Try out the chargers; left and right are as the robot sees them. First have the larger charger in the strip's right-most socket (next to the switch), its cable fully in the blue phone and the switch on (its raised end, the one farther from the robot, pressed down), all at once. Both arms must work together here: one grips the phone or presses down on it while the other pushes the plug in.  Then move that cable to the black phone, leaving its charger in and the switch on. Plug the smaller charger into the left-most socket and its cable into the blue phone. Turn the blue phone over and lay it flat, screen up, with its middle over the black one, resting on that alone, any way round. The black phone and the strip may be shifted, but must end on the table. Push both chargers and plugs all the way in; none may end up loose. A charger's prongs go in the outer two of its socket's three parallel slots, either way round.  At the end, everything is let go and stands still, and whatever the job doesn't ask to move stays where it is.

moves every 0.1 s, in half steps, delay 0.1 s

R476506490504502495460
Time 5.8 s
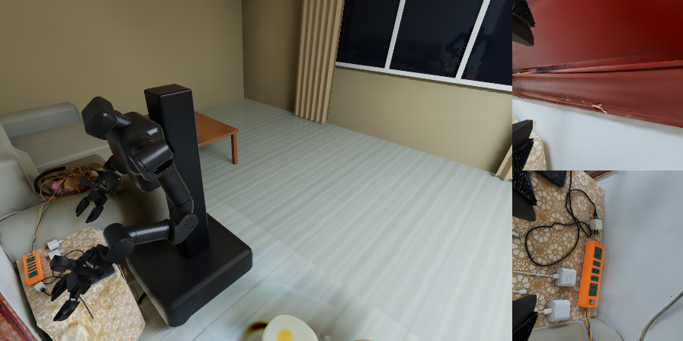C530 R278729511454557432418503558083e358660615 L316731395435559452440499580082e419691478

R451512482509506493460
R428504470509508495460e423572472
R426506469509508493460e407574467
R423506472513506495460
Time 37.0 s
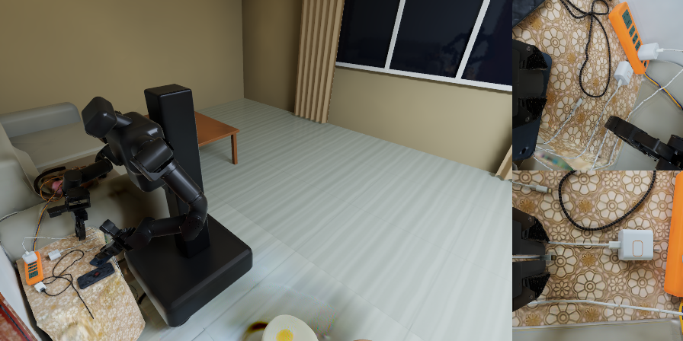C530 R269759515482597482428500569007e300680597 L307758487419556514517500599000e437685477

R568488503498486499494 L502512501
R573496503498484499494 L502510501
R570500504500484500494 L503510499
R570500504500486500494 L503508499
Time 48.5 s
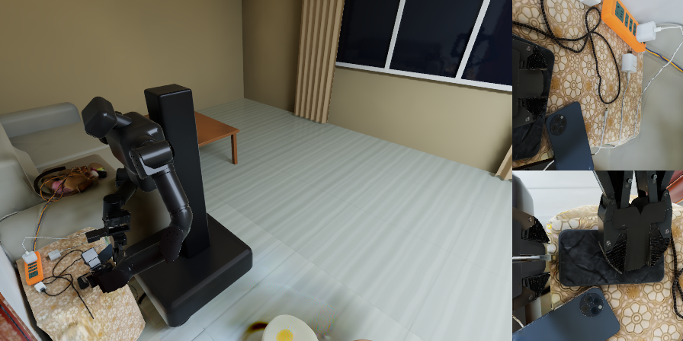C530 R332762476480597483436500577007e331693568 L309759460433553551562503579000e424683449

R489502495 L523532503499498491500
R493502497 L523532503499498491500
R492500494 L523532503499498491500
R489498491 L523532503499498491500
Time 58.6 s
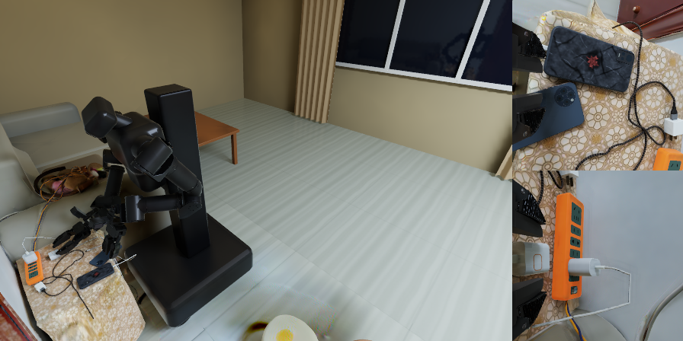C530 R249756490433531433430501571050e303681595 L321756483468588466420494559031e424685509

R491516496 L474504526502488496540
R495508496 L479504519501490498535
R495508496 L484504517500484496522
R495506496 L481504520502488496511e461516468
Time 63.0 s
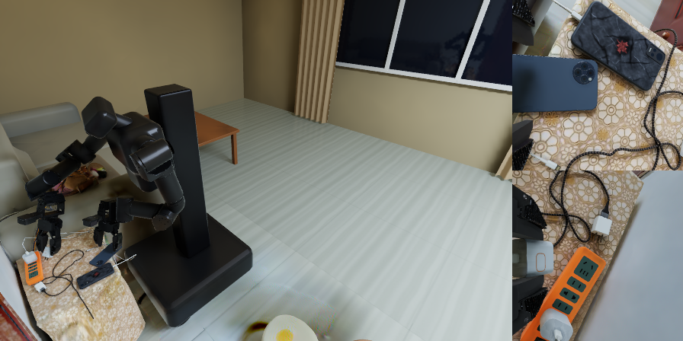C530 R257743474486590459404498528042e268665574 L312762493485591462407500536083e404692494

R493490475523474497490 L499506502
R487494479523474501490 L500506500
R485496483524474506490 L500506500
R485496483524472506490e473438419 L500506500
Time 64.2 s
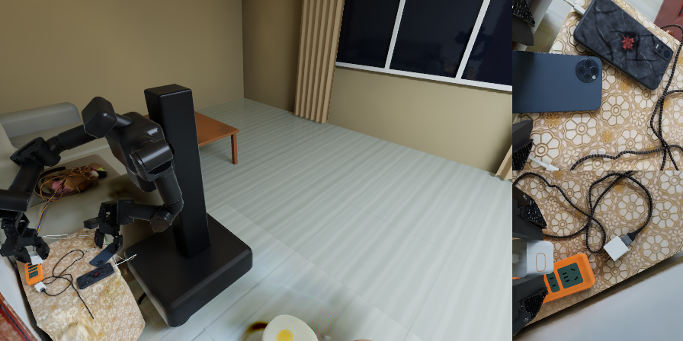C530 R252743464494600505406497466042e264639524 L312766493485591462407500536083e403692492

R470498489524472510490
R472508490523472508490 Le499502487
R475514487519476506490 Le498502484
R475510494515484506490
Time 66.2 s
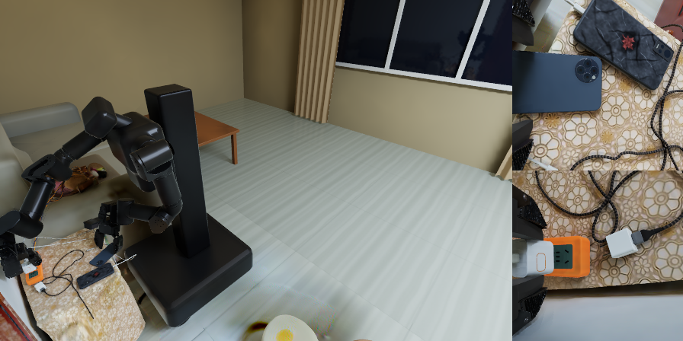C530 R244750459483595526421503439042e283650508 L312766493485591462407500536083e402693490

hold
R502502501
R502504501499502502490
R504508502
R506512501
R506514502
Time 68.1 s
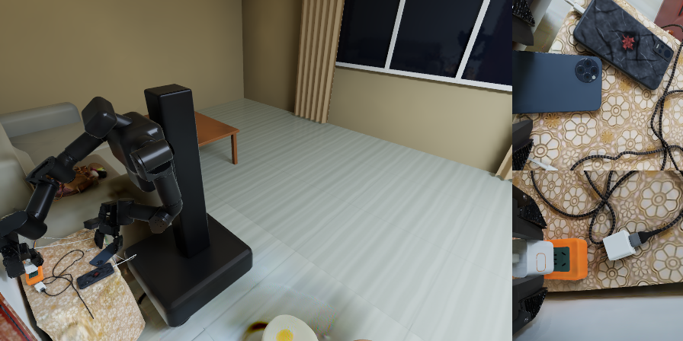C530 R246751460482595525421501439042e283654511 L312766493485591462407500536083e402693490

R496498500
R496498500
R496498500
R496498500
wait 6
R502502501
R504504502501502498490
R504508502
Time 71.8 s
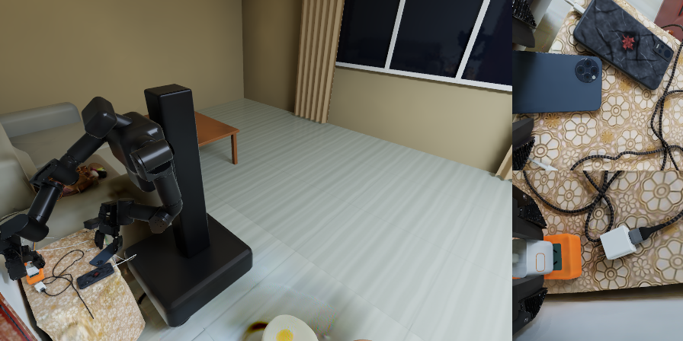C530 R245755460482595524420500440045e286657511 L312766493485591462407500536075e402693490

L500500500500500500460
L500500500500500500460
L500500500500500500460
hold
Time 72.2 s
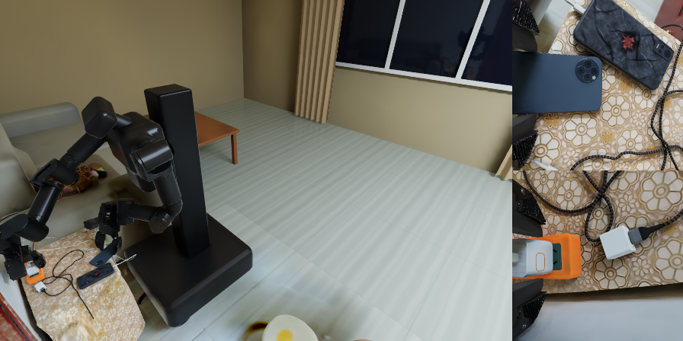C530 R245755460482595524420500440050e285656511 L312766493485591462407500536071e402693490

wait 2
R509474493
R519448486
R525438482489508500500
R531440489480518496500
R530464502475522494500 L500478500
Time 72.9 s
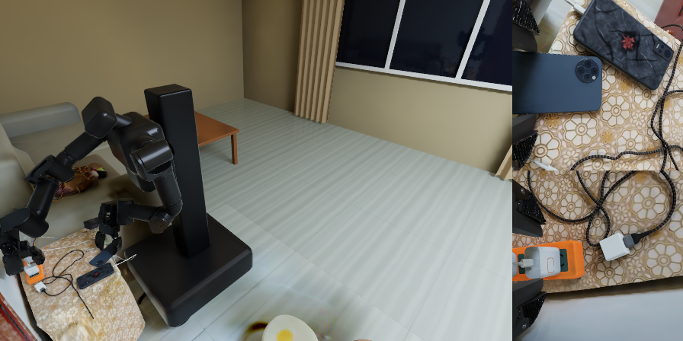C530 R249746459483596521417498445051e279654515 L312766493485591462407500536071e402693490

R529482504473524493500 L500456500
R531498513475524492500 L492436499507500509490
R529498513475524492500 L493430497513500514490
R520498509483514493500 L498454495509500510490
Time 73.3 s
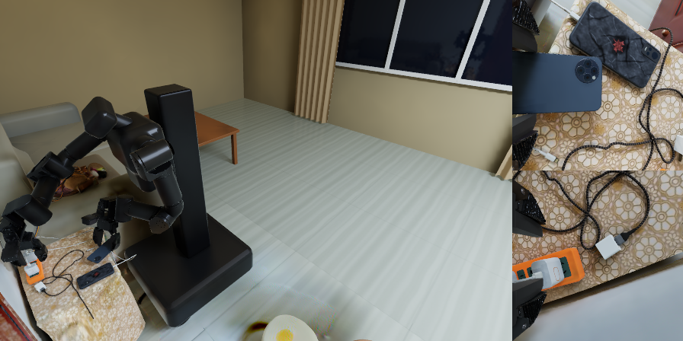C530 R253742460489599505408492462051e272657526 L312757493482592465407496536071e405693488

R519498510483516493500 L497476492510498513490
R519496512476524494500 L496482490517498516490
R523498516473528491500 L496482483520498519490
R538506523473528486500 L493482482521498522490
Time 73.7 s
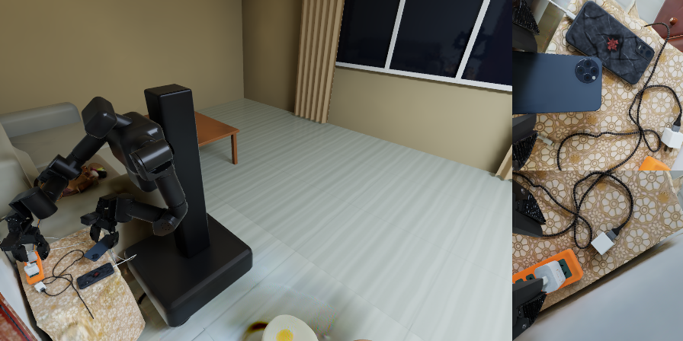C530 R254739462491599491403489477051e275667536 L311751491473593474408482535071e411693484

R539506521473528486500 L495484485519498521490
R533500519474528489500 L496482483519496521490
R530498517473528491500 L497482486522496520490
R530500517472526490500 L496484483520498519490
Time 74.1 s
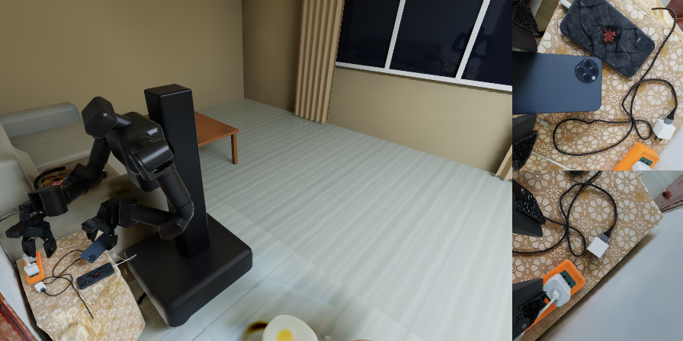C530 R260739465493596473400492499051e290682547 L309748489458590488412463529071e420691478

R523492516473528493500 L494484482519498521490
R522488516472528495500 L494482482519496521490
R521482513472528499500 L497482481520496519490
R521482518474528500500 L496482483520498519490
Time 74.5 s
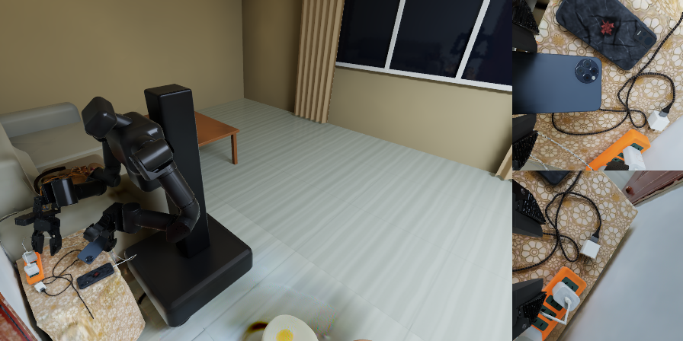C530 R264737468488589456402496520051e308690555 L308744486445583500419446521071e428688472

R519476512472528504500 L497484481519498521490
R516472513473528506500 L496484483519498521490
R518468514475528502500 L496484483518498519490
R517466511477528499500 L494482482520498519490
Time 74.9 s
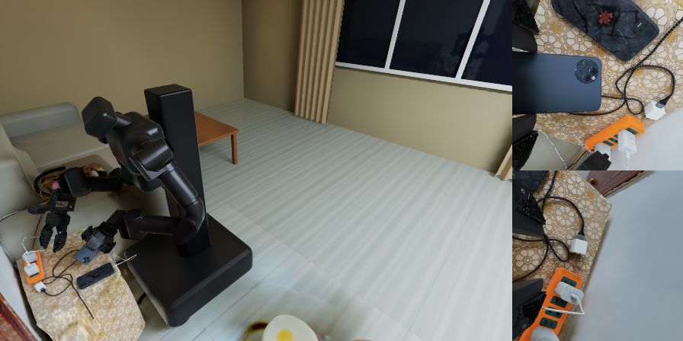C530 R267732469475579444408500539051e326693561 L306741483432573511428432511071e435685468

R519472512481526488500 L496484483520498519490
R519478510483524478500 L497486481518496519490e520488493
R514486508488520471500 L496486483519498521490e517490496
R514492508493518465500 L496486483519498521490
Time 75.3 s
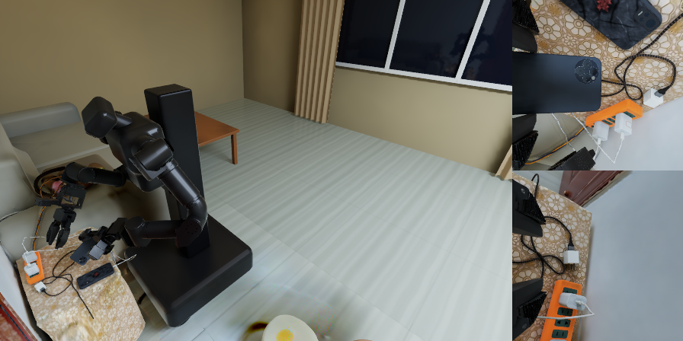C530 R273727469475574437416516552051e330693568 L305737480422559520439420499071e439682464

R513492505493516460500 L498488480520496519490
R516490504492516457500 L496484483520498519490
R518492503493518456500e470500500 L496486483520498519490
R520494504491518455500e476500505 L493482482519498521490
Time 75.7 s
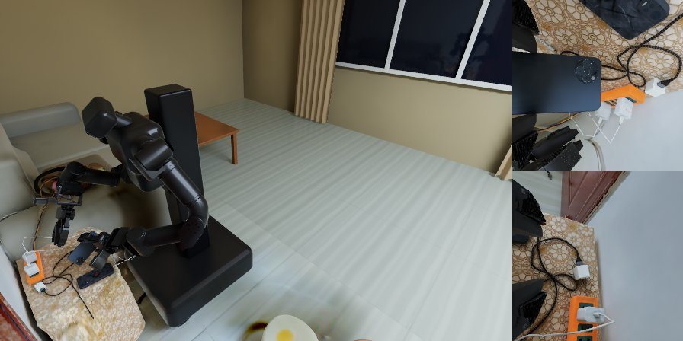C530 R278725469487575435427537557051e326693567 L304734477414543527452413486071e440681462

R518498503493516456500 L493482482517498520490
R516506504497514462500 L493482482517498520490
R521498496494512463500e490498518 L491482481519498521490
R523500497493512465500e486496533 L492482479520498519490
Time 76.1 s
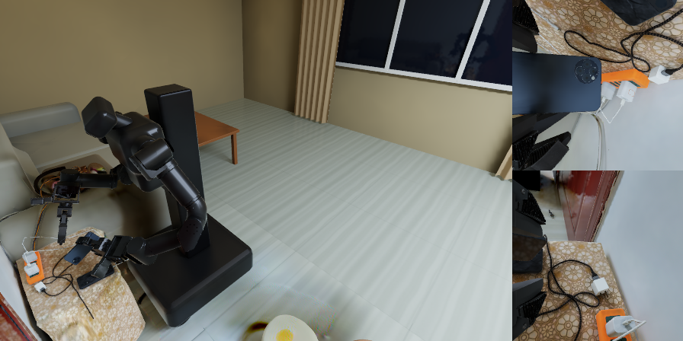C530 R283723468503572431448560561051e324693567 L303731474408525531466410473071e439681460

R525506502495510465500 L490480483521498522490
R530502500494510463500 L491478485521498522490
R527500498494512463500e496496535 L490482487520498519490
R524502499494510467500e490494544 L490482487517498520490
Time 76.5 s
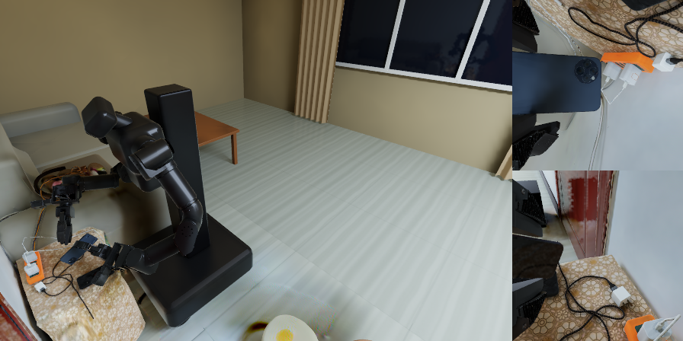C530 R288722467515566426471575560051e323692571 L302727470405507531480411459071e434683458

R520506504500504480500 L492486492512500514490
R519502502499504482500 L492490494509500510490
R518498499497506481500e489492532 L492484494512500512490
R518502499498506480500e483490541 L493486495512500512490
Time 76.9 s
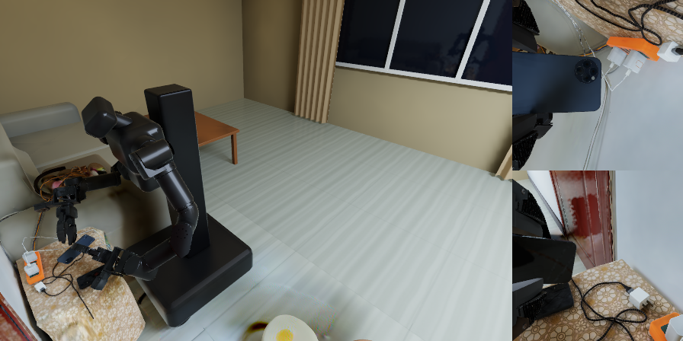C530 R292722467522560423488580559051e322692577 L301725468405495531489414451071e429685457

R516502503498504484500 L493486495511500511490
R516502498496504483500 L493488495509500510490
R515500500497504481500e486490529 L493488495510500513490
R509500499498504488500e484490528 L494490498506500507490
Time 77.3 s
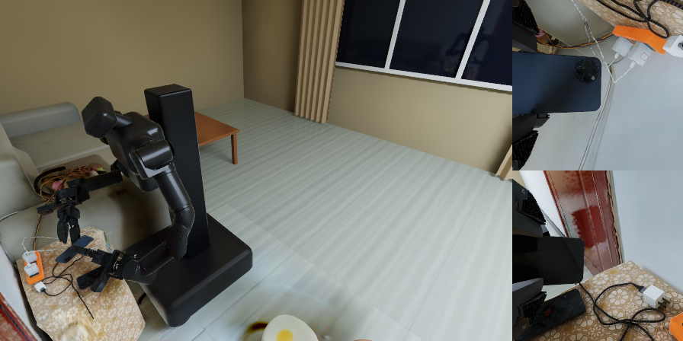C530 R294721467526556421498582558051e321690581 L301723467406487530494417445071e424686456

R507506503 L495494502
R508500501 L497492501
hold
hold
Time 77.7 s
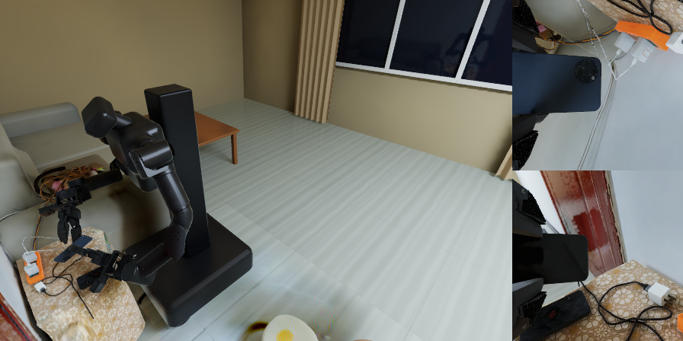C530 R295722467527554421503582557051e319689584 L300723467406483530497418443071e422686456

hold
hold
R500500500500500500532
R500500500500500500532
R500500500500500500524
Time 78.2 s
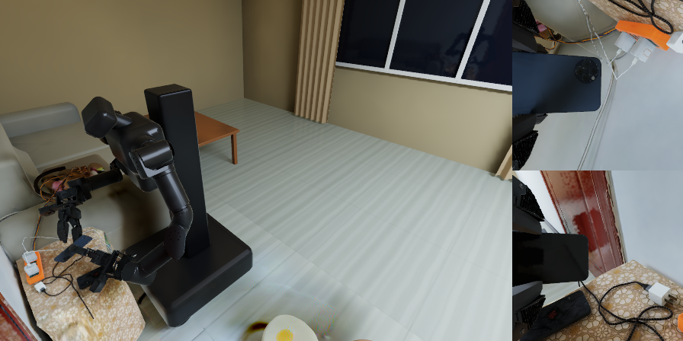C530 R295722467527554420503582557064e319689585 L300722467406483530497418443071e422686456

R500500500500498500511
hold
hold
hold
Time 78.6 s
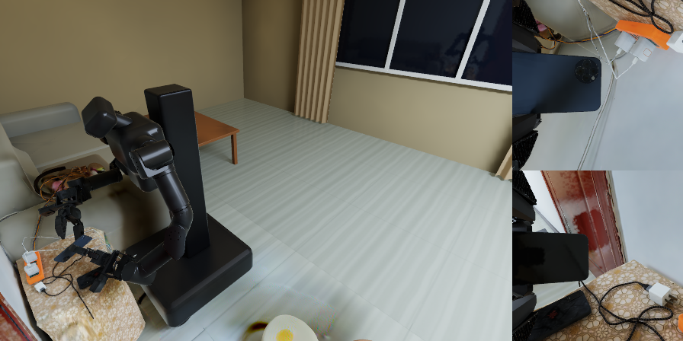C530 R295721467528554421503582557083e318689584 L300722467406483530497418443071e422686456

hold
R504506491
R506514481499502502500
R508514475
R509512478e476494510
R505510483e467492516
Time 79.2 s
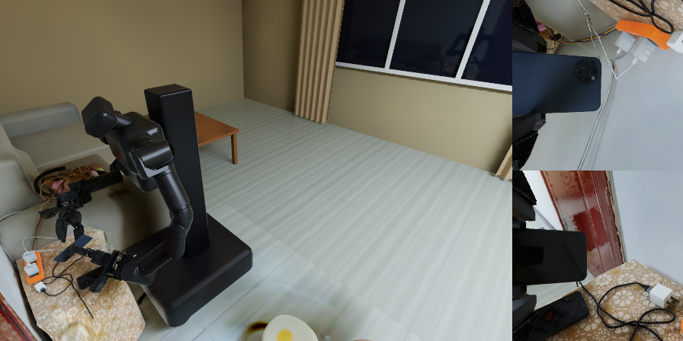C530 R297724463527554420503582556083e319690583 L300722467406483530497418443071e422686456

R507512490
R505506487
R501508487
R504506486e482496506
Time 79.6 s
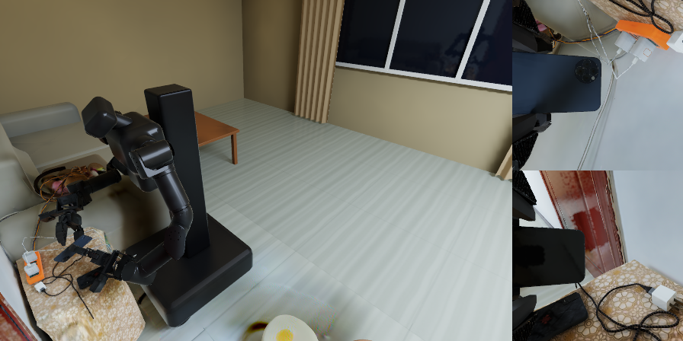C530 R297726461527554420502582557083e315689584 L300722467406483530497418443071e422686456

R504506486e477494508
R503506493
R502502496
hold
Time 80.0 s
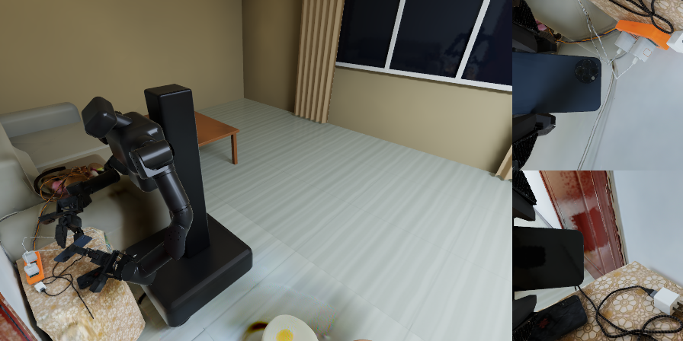C530 R298727459527554420503582556083e312689584 L300722467406483530497418443071e422686456

hold
hold
R496500500
R493498501498504499500
R493498501
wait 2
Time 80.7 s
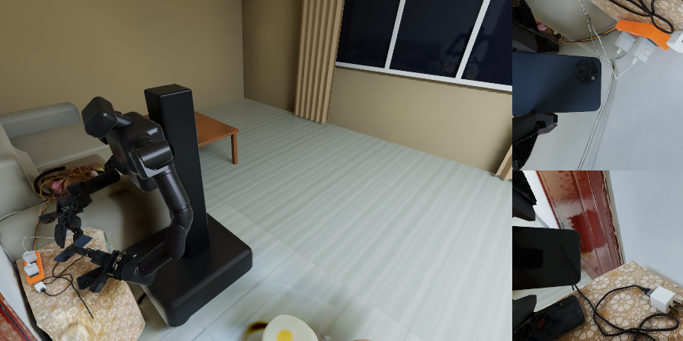C530 R297727459526553419504583556083e313688585 L300722467406483530497418443071e422686456

hold
R502500501500500500460
R503500499500500500460
R503500499500500500460
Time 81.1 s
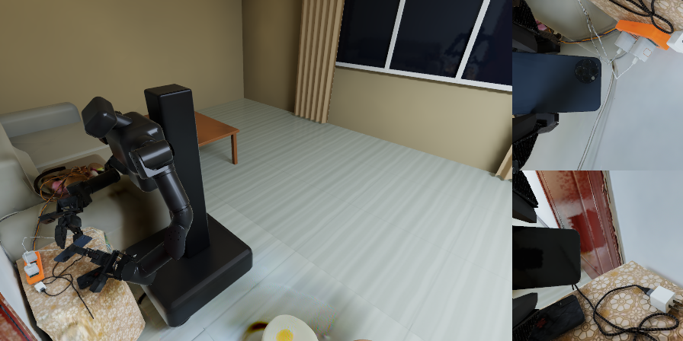C530 R297727459526553419504583556075e313688585 L300722467406483530497418443071e422686456

R502500501500500500460
R500500500500500500460
R500500500500500500460
hold
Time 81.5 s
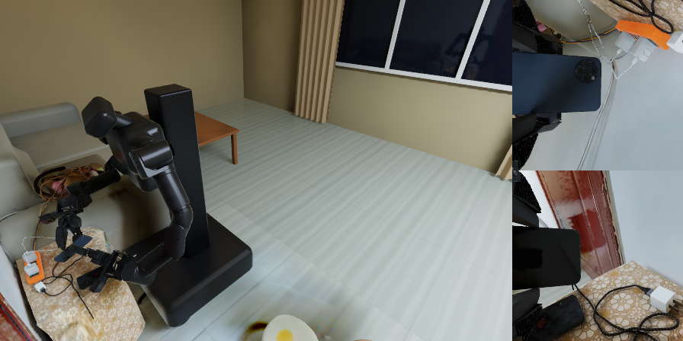C530 R297727459526553419504583556071e313688585 L300722467406483530497418443071e422686456

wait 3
L500500500500500500514
L500500500500500500513
L500500500500500500510
L500504500500500500507
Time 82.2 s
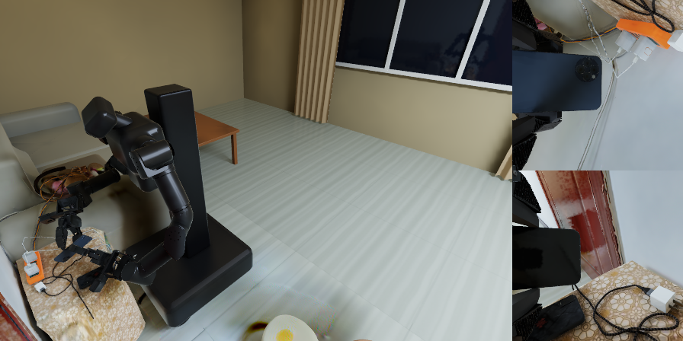C530 R297727459526553419504583556071e313688585 L300722467406483530497418443078e422686456

hold
hold
hold
hold
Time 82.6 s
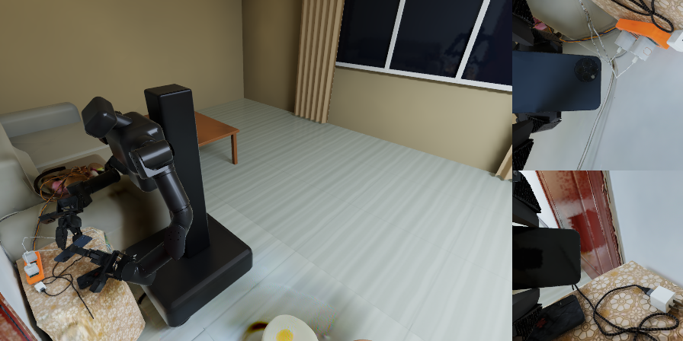C530 R297727459526553419504583556071e313688585 L300722466406483529497418443083e423686455

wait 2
L519504497490502502500
L537506490482504506500
L554510480475508507500
L562512476468510508500
R504504500505498509490e486496507 L546504469466510509500
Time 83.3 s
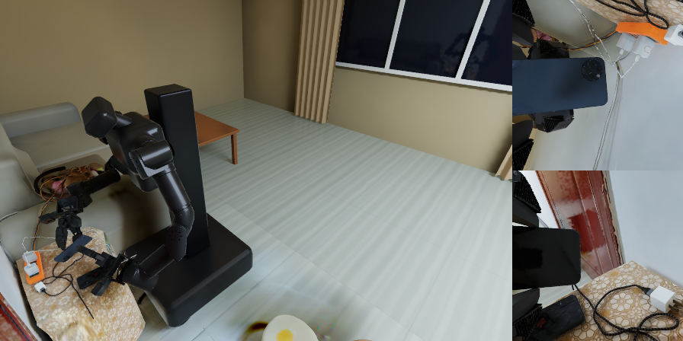C530 R297727459526553419504583556071e313688585 L308724465408483536499411455083e425684452

R507510499511496515490e485496505 L529498469466510509500
R512512497515492526490 L518494468466510509500
R511512494517490531490 L518494468466510509500
R515508491517490531490 L517494470465508511500
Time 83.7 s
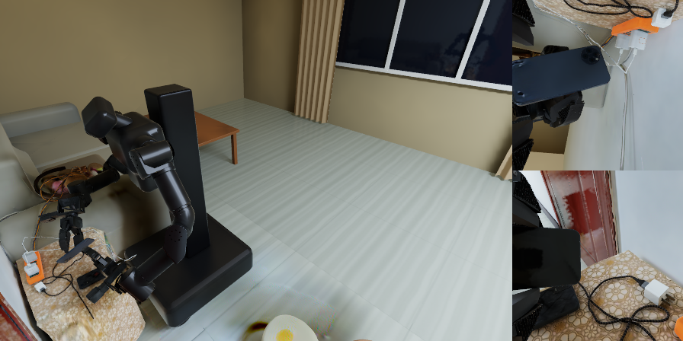C530 R298731460520565427490576564071e311688585 L315724460413487547503402478083e428679445

R515508489515492530490 L517494470465510511500
R517508492515492530490 L518494473467510510500
R516510494517492531490e488504477 L519494471466510509500
R515510489517490531490e483504473 L519496476466510509500
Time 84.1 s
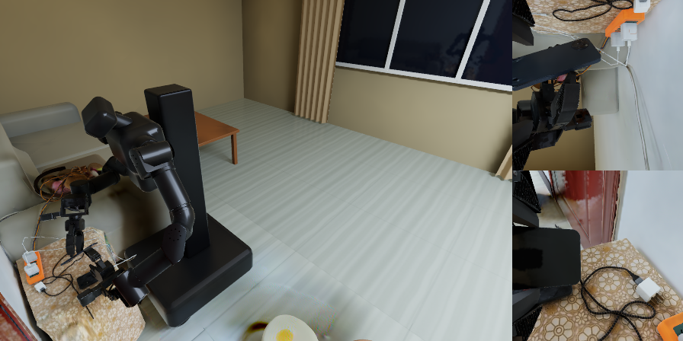C530 R300735460507578438471561573071e312689581 L318723454417493556510400502083e429675439

R517512492517490531490 L518494473467510510500
R517518492517492531490 L518498477467510510500
R519524491518490529490 L518502479466510509500
R521536492520490530490e492504462 L515506485466512509500
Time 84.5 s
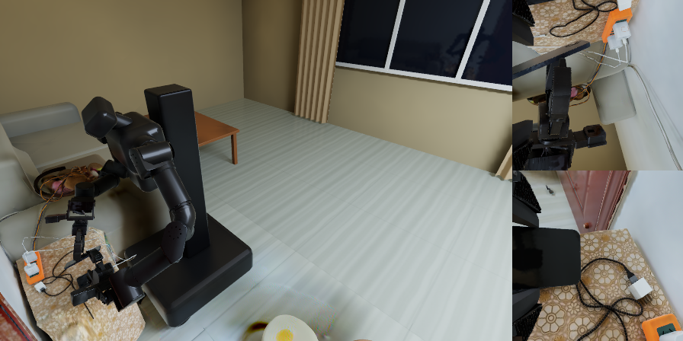C530 R303740459491586449454541579071e311691575 L322723449422502562518405526083e431671435

R518544493519490532490e495504461 L514508488467512510500e510492498
R524552495520490530490 L513510490467510510500e511494500
R522554494519492528490 L511508489469508511500
R515534495510494517490 L509506493481506505500
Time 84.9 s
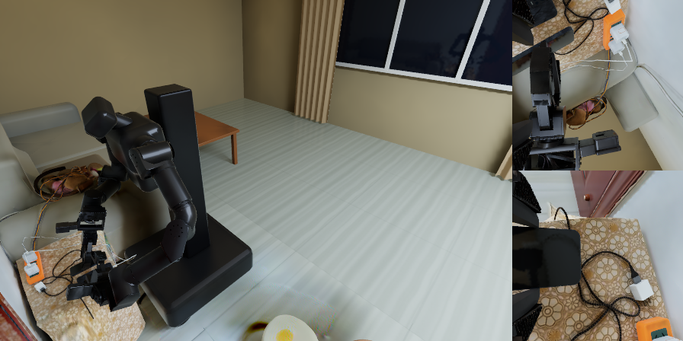C530 R306749458473588461442517580071e312692567 L324725447426513566527416546083e433669434

R510528498507496514490 L509506495485504505500
R503530497508496517490e495500476 L509506495482506506500
R510532498510496513490e492498473 L510508498483506504500
R503524497508496512490 L507506499488504503500
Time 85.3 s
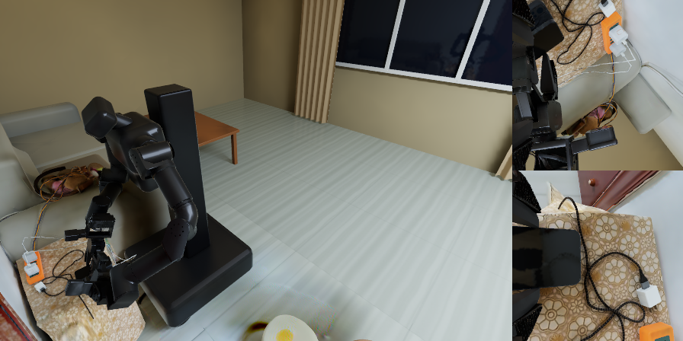C530 R308756458465587466438506578071e313692562 L326727446428519567532423556083e435667433

R502512496503498508490 L504504500493502501500
R499510497 L507506499490504502500
R497510497 L510506498485506505500
R497512497 L510506498483506504500
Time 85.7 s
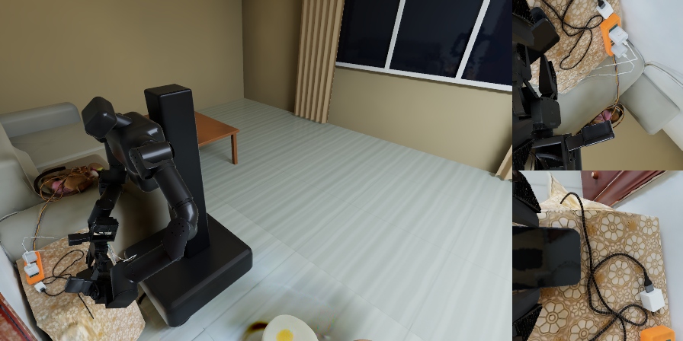C530 R309760458462587468437501578071e313692560 L326727445429522567536429561083e435666433

R499512497 L510508498483506504500
R496506498e483498493 L507506499490502502500
R496506498e482496492 L507506499492502503500
R493508497 L510506498488504503500
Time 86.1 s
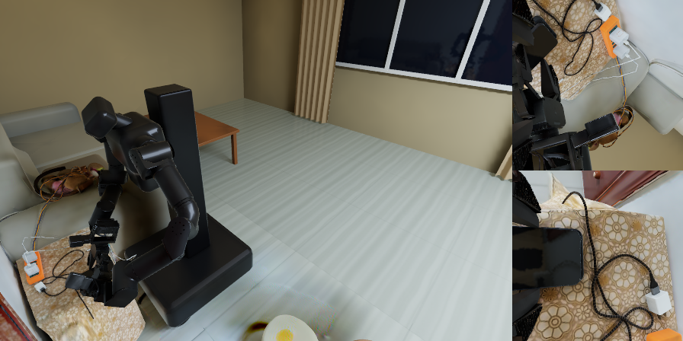C530 R310762458462587468437502578071e313692560 L327729444431527567539437567083e436665432

R496506498 L507504499491504501500
R496502500 L504502502
R496502500
hold
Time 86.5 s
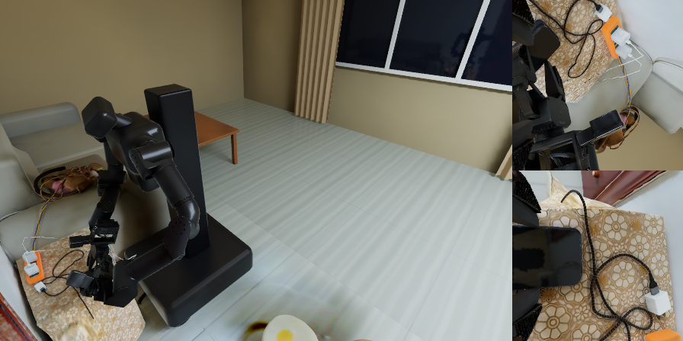C530 R309763458462587468437501578072e312692559 L328729444432529567541440569083e437665432

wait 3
R497502501501500503514 L501500498500500500460
R497502501501500503512 L500500500500500500460
R497502501502500501510 L500500500500500500460
R498498499500500500506 L500500500500500500460
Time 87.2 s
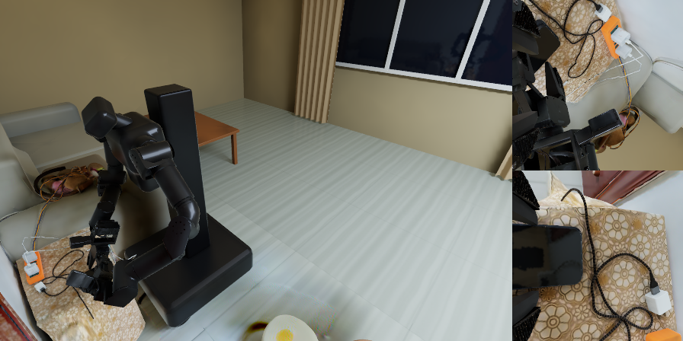C530 R309763458461587468437500578078e312692559 L328729444432530567541440569058e437664432

L500500500500500500460
L500500500500500500462
L500500500500500500474
L500500500500500500489
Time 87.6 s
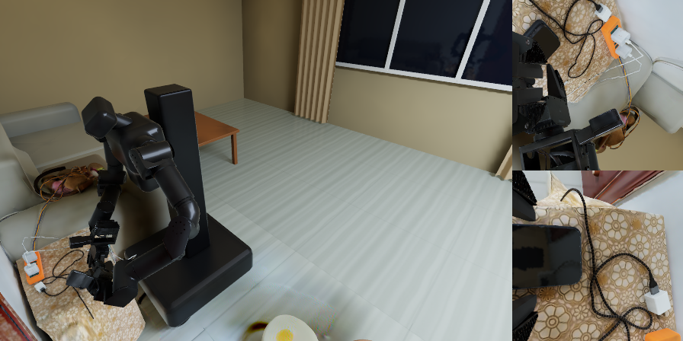C530 R309763458461587468437501578083e311692559 L328729444432530567541440569006e437664432

hold
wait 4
R499480502
R498462504
R489452517502502496500
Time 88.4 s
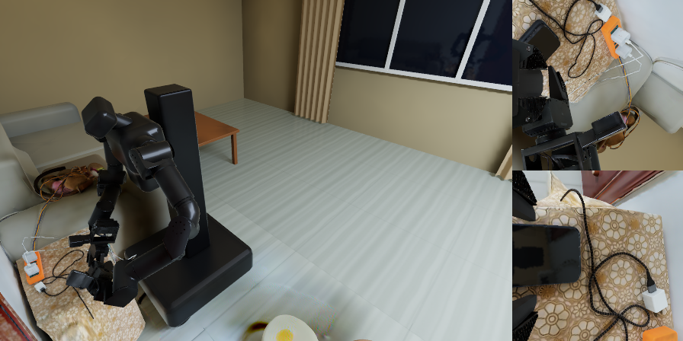C530 R309760458461587468437500578083e311692559 L328729444432530567541440569000e437664432

R480450537505502493500
R483470525
R480488531502502494500 L496504505492502503500
R475496553507502490500 L490508509482506506500
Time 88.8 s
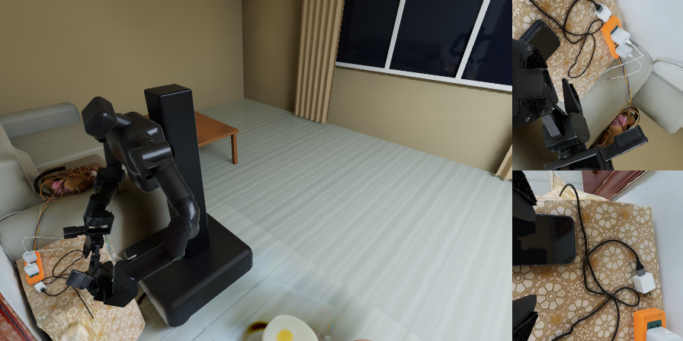C530 R306753464464589471438500578083e307691564 L328729444432530567542441569000e437664432

R474496541505502493500 L492504509488504503500
R477496538505502493500 L487504514482506506500
R475498554508502491500 L481510518472510510500
R473498543506502496500 L486506518482508507500
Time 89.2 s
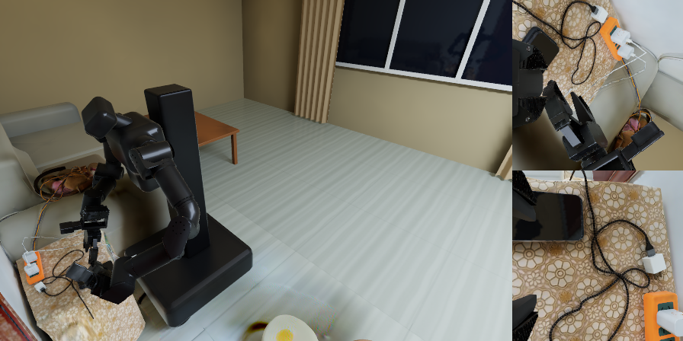C530 R301752473470592476439501579083e303689570 L326731446433537565547453575000e437664432

R475496539505502493500 L484506517480508507500
R475498554507502490500 L476510520469510511500
R471498542504504495500 L481502518481508509500
R478502541505502493500 L479518524482508507500
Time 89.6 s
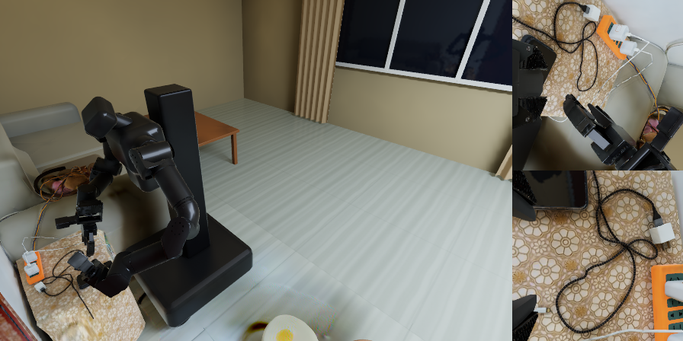C530 R295752483474594480440500580083e298686577 L322733449435545561554470579000e437665432

R475506553507502490500 L468536530472510510500
R472506540506502496500 L474522530482508507500
R484512528 L476526527489506506500
R490518528502500496500 L472538521485504505500
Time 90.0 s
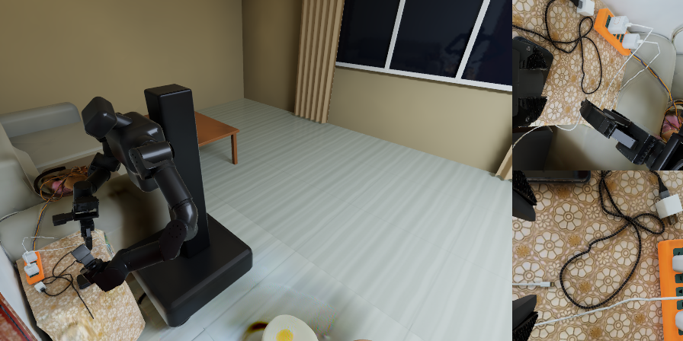C530 R290753491477596484441500581083e295683583 L318739453436551558559485579000e434668434

R486518533 L473538528488504503500
R488514523 L478530521490504504500
R492514518 L482524516492502503500
R494512515 L486518513495502502500
